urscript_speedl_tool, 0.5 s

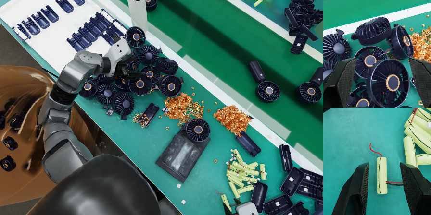R 211 658 -88, -22 75 63, 95 1 32, 33. L -75 547 330, 73 60 32, 41 -2 -91, 59. Camera 708, 0 95 33, 100 0 0

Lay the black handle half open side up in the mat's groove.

speedl(in_tool([0.000, 0.000, 0.000, 0.00, 0.00, 0.00]), a=5) # right
rq_move(156) # right
speedl(in_tool([0.008, 0.033, 0.059, 0.10, 0.07, 0.13]), a=5) # left
rq_move(76) # left
